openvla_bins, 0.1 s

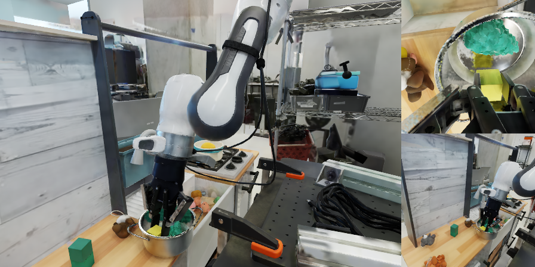R -90 213 509, -18 98 1, 82 15 -56, 29. Camera 382, 0 -97 -25

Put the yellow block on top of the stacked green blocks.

126 112 126 128 148 133 2
